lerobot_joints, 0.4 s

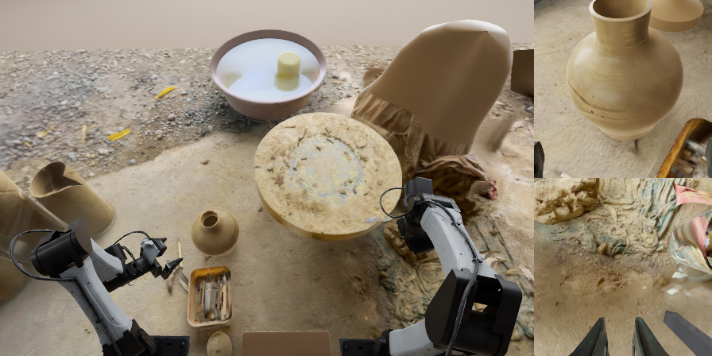R joints -12 97 68 -60 22 63, 282 -433 84, -6 -38 -92, -96 -23 16, 18. L joints 34 143 38 34 59 68, 310 343 -127, 62 -62 -49, -71 -71 0, 98. Camera 28 -9 892, 50 1 -87, 2 -100 0
{"right_j1.pos": -11.5, "right_j2.pos": 97.3, "right_j3.pos": 68.4, "right_j4.pos": -60.1, "right_j5.pos": 22.3, "right_j6.pos": 63.0, "right_grip.pos": 19, "left_j1.pos": 33.7, "left_j2.pos": 142.9, "left_j3.pos": 37.7, "left_j4.pos": 34.4, "left_j5.pos": 59.1, "left_j6.pos": 67.6, "left_grip.pos": 100}

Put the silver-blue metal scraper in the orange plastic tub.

{"right_j1.pos": 8.9, "right_j2.pos": 109.4, "right_j3.pos": 79.0, "right_j4.pos": -58.6, "right_j5.pos": 36.3, "right_j6.pos": 84.1, "right_grip.pos": 19, "left_j1.pos": 33.7, "left_j2.pos": 142.9, "left_j3.pos": 37.7, "left_j4.pos": 34.4, "left_j5.pos": 59.1, "left_j6.pos": 67.6, "left_grip.pos": 100}
